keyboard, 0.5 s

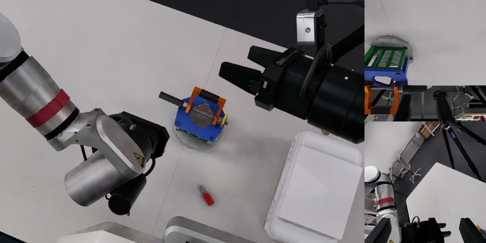R 89 606 180, -83 31 46, 52 71 48, 87. L -76 895 132, 18 89 43, -93 2 36, 30. Camera 1067, 0 99 16, 100 0 0

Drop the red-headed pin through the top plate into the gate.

L> a15 r8 w7
